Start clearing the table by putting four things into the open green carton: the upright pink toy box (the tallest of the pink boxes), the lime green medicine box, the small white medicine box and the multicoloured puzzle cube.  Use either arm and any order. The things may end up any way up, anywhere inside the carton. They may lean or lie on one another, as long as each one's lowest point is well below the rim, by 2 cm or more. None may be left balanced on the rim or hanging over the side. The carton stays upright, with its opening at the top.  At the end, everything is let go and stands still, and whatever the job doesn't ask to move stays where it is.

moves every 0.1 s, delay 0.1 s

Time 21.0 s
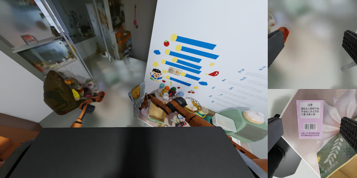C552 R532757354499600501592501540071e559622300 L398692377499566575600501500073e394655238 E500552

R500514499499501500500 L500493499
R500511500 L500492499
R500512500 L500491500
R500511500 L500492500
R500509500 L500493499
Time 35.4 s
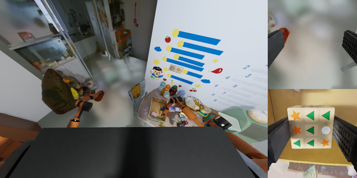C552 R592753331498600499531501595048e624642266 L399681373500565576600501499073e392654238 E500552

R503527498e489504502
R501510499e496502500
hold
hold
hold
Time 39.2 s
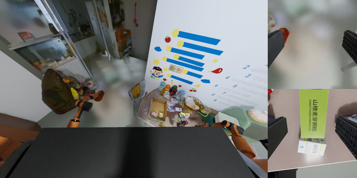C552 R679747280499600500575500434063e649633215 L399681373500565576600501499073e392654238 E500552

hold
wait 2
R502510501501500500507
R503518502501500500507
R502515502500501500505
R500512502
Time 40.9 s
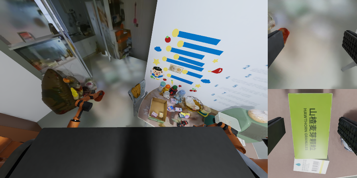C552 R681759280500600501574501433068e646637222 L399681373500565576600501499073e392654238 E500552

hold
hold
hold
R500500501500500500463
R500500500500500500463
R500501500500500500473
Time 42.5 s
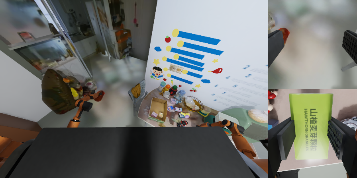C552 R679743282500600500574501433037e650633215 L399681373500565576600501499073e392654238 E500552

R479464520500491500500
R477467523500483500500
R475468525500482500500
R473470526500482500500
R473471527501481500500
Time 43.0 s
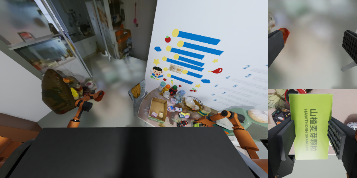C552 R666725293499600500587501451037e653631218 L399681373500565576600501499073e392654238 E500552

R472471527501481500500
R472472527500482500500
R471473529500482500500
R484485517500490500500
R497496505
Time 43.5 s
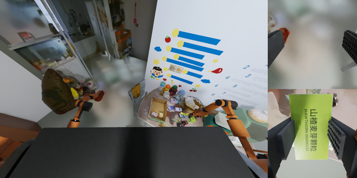C552 R653710306499600500598501482037e654631229 L399681373500565576600501499073e392654238 E500552

hold
hold
hold
R495505506500499501500e496504505
R481518522501496502500e483513520
R461532542501491504500e468522540
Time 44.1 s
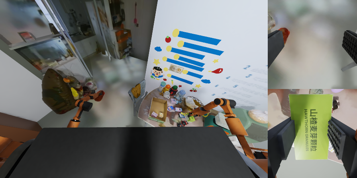C552 R650711309498600500599502486036e651632234 L399681373500565576600501499073e392654238 E500552

R440538559500486505500e453524559
R423534571500481503500e443518573
R414524577501476501500e437508578
R415512573501474499500e436496575
R425501564502475497500e442488565
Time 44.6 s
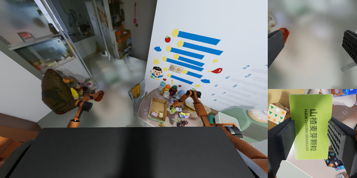C552 R614728342494600499598506521037e626640265 L399681373500565576600501499073e392654238 E500552

R443494550502479495500e454485548
R465493530501487497500e471489529
R487496512501496499500e489496510
R499499502
hold
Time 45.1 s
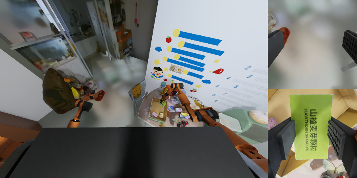C552 R593727361499600500589501546037e607635285 L399681373500566576600501499073e392654238 E500552

hold
hold
R500516500
R500531500
R501530500
R499530500
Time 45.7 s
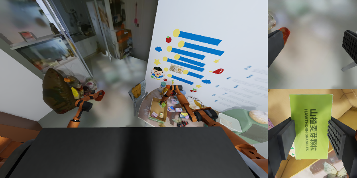C552 R595735360500600500589500545037e606635285 L399681373500566576600501499073e392654238 E500552

R499531501
R500528500
R500516500
R499513501
R499515501
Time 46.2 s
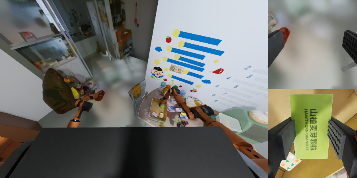C552 R595748360500600500590500545037e601633290 L399681373500566576600501499073e392654238 E500552

R499513501
R500511501
R499509501
R499507501
R499505501
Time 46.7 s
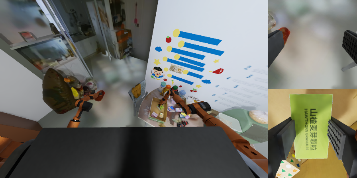C552 R594755360500600500589500545037e597628295 L399681373500566576600501499073e392654238 E500552

R500505501
R500505501
R499505502
R500505501
R500503500
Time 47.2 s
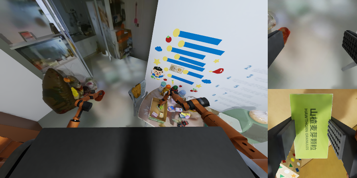C552 R594756360500600500590500545037e594623300 L399680373500566575600501499073e392654238 E500552

hold
hold
hold
hold
R500500501500499500523
R499500501500499500523
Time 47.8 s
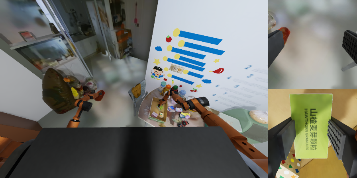C552 R594757360500600500590500545037e593623301 L399680373500566576600501499073e392654238 E500552

R500499500500500500516
R500498500
R501489499
R502480497e526536463
R510471486
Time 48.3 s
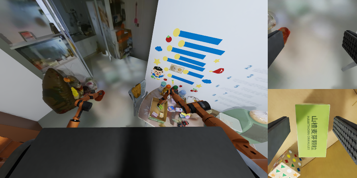C552 R593753363499600501589500546057e596627296 L399680373500566576600501499073e392654238 E500552

R515464479
R520466473499492500500
R522469470499483500500
R523471469500486500500
R524472469500491500500
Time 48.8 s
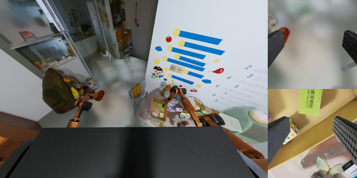C552 R602733350499600500581500558057e615640274 L399680373500566576600501499073e392654238 E500552

R524473467499495500500
R524474467
R514487481
R504499495
hold
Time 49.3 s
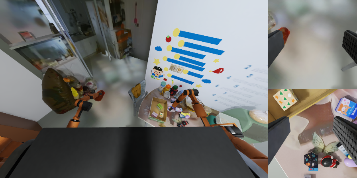C552 R613721336500600500578500563057e629641261 L399680373500566576600501499073e392654238 E500552

R498501500
hold
hold
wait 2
R503506494e503502494
R513520479500499501500e511503478
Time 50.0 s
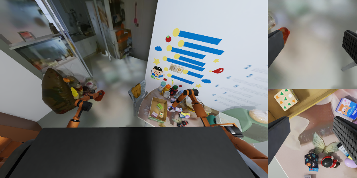C552 R612722336499600500578501563057e630641259 L399680373500566576600501499073e392654238 E500552

R525535460499499503500e521503460
R539545440498500503500e530500445
R549547425499501502500e536493433
R557542415499501502500e538484427
R563533411499501500500e538474428
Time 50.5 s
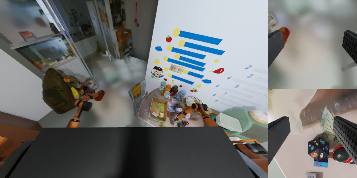C552 R630742307494600499577505564057e642639235 L399680373500566576600501499073e392654238 E500552

R566522414500502498500e536466434
R564510422500501497500e532462443
R556502435500501496500e526463456
R543498452500501497500e519469469
R526497472500500498500e511481483
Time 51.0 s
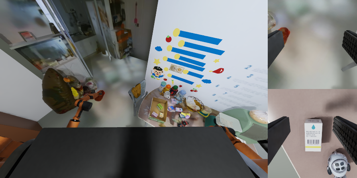C552 R661750267498600499578502562057e658623205 L399680373500566576600501499073e392654238 E500552

R510499489e504492493
R502500498
hold
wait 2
R500514499500500500505
R500525498500500500505
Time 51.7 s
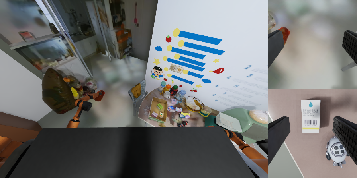C552 R666750263500600500578501562057e661619202 L399680373500566576600501499073e392654238 E500552

R499525498500501500505
R499520499
R499511500
R499509501
R500510500
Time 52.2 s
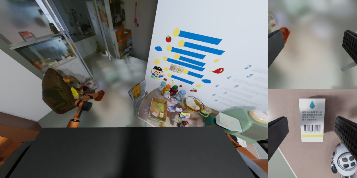C552 R666759262500600500579501562061e656625204 L399680373500566576600501499073e392654238 E500552

R500510500
R500508500
R500507501
R500506501
R500506500
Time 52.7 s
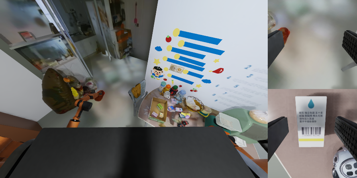C552 R666763262500600500579500562061e654628206 L399680373500566576600501499073e392654238 E500552

R500506500
R500505500
R500503501
hold
hold
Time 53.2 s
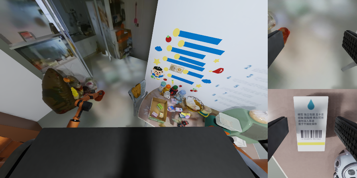C552 R666766262500600500579500562061e653629207 L399680373500566576600501499073e392654238 E500552

hold
hold
R500501500500500500461
R499501500500500500462
R499501500500500500472
R501500500500500500492
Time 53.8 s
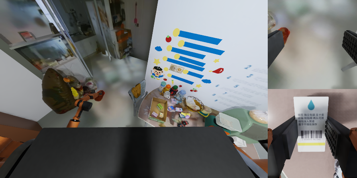C552 R666766262500600500579500562030e653629207 L399680373500566576600501499073e392654238 E500552

R500500500500500500495
R500501500500500500495
R500501500500500500495
R500490500501500500505
R499480500
R499466500
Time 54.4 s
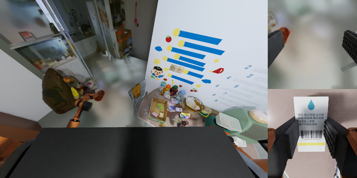C552 R665764263499600501578500562028e653629206 L399680373500566576600501499073e392654238 E500552

R499456502
R492457509
R484460515
R480464520500491500500
R477467524500483500500
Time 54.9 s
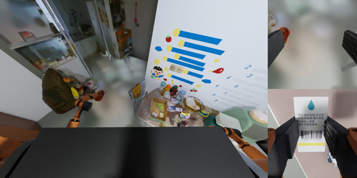C552 R659741267499600500577501564028e662617202 L399680373500566576600501499073e392654238 E500552

R476469525500482500500
R475470526500481500500
R474471528500481500500
R473472528500482500500
R473473529500482500500
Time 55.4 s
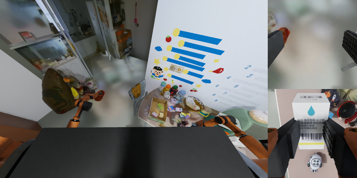C552 R646724281498600500550501586027e665617210 L399680373500566576600501499073e392654238 E500552

R473473529501482500500
R484485517501490500500
R497497505
hold
hold
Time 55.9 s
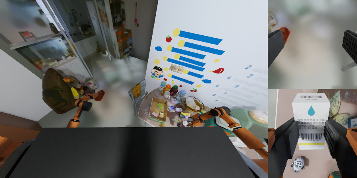C552 R638716290499600501532500595028e665620218 L399680373500566576600501499073e392654238 E500552

hold
R495505505e495507506
R481519521500499502500e483522520
R462533542500496504500e468538539
R442538559500492504500e453544559
R424535573500488504500e440541575
R415526578500484502500e432529584
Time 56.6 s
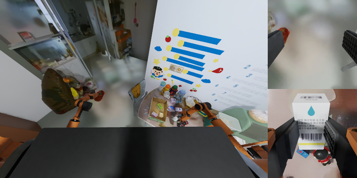C552 R624728305495600499526502596028e652633234 L399680373500566576600501499073e392654238 E500552

R415512578501482499500e430515584
R425499570502482497500e436501574
R442492554502485496500e448493557
R464492533502491497500e467493534
R487496512501496499500e488497513
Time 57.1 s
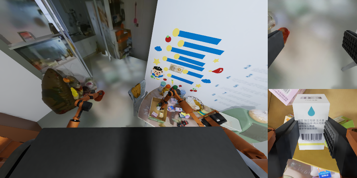C552 R583733344498600500494500600028e618640274 L399680373500566576600501499073e392654238 E500552

R498500502
hold
hold
hold
hold
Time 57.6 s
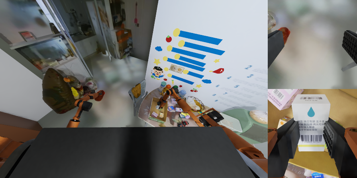C552 R581733346499600500492500600026e616639277 L399680373500566576600501499073e392654238 E500552

hold
hold
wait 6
R500504501e497500501
R497516503e491501503
R495530504499501501500e485502505
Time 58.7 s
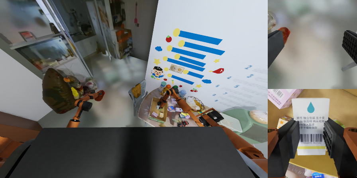C552 R582735346499600500492500600025e615639277 L399680373500566576600501499073e392654238 E500552

R495540504e480502507
R497544503e477502506
R499544499e477502505
R502540495e479502504
R504531495501500499500e483501503
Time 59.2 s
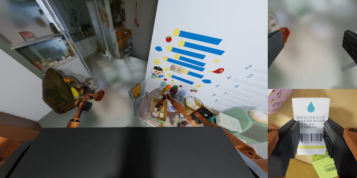C552 R581757346499600499493501600025e604640281 L399680373500566576600501499073e392654238 E500552

R504519496e490501502
R501507499e495500502
hold
hold
hold
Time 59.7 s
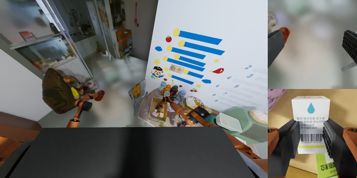C552 R582764345500600500493500600025e600640281 L399680373500566576600501499073e392654238 E500552

hold
hold
hold
R500499500500500500526
R500499500500500500526
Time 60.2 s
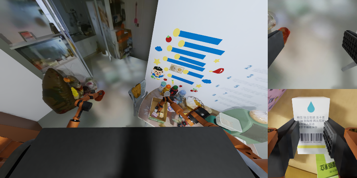C552 R582763345499600500492500600030e600640281 L399680373500566576600501499073e392654238 E500552

R500499499500500500518
R500498499
R500489501
R501482500499500499500
R501470500
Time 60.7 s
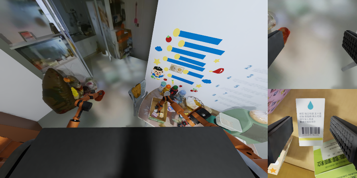C552 R581760346499600500492500600050e603640280 L399680373500566576600501499073e392654238 E500552

R500461500
R502459500
R502458499
R502458500
R502459500
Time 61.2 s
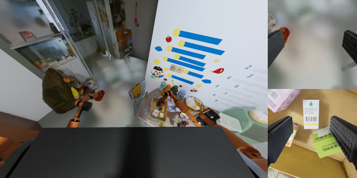C552 R581741345500600499492500600050e612640278 L399680373500566576600501499073e392654238 E500552

R501477500
R501495500
hold
hold
hold
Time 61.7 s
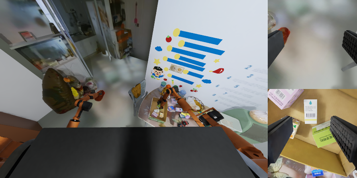C552 R581730346500600500492500600050e616638278 L399680373500566576600501499073e392654238 E500552

hold
hold
hold
hold
hold
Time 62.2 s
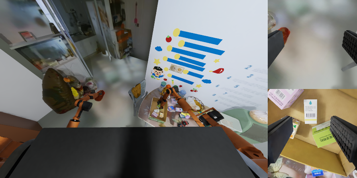C552 R581730346500600500492500600050e616638278 L399680373500566576600501499073e392654238 E500552

hold
hold
hold
hold
hold
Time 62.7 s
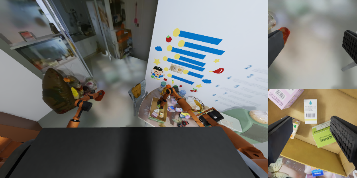C552 R581730346500600500492500600050e616638278 L399680373500566576600501499073e392654238 E500552

done
